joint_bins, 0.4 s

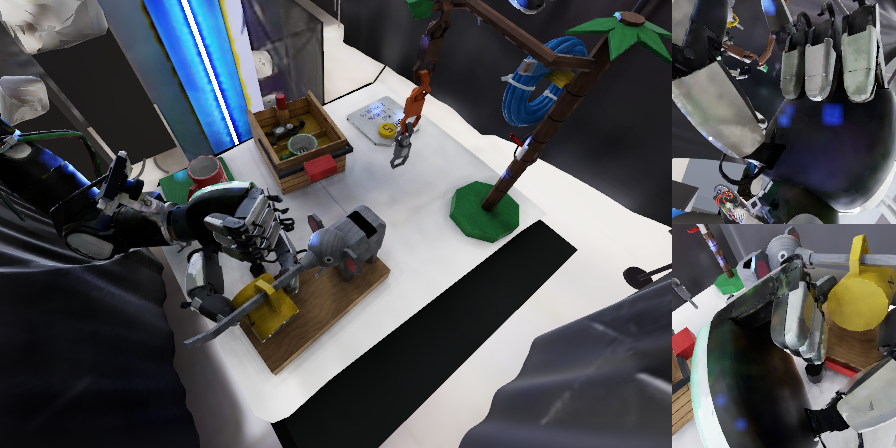R joints -60 -82 95 -15 73 -148, 538 -181 82, 99 -13 -10, -15 -98 -13, 50, tips 13 108 79, 15 33 84, 15 73 13, 34 72 4, 50 73 -9. L joints 31 -35 61 27 -50 59, 494 231 255, 30 -49 -82, 49 -66 57, 33, tips 35 -105 68, 35 -44 70, 19 -73 9, 32 -72 -5, 47 -70 -19. Camera 668 -182 402, -41 33 -85, 60 80 2

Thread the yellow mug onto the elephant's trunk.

127 124 130 130 128 124 9 128 128 128 128 128 128 128 128 128 128 128 128 128 128 128 128 128 128 128 128 128 100 128 128 128 128 128 128 128 128 128 128 128 128 128 128 128
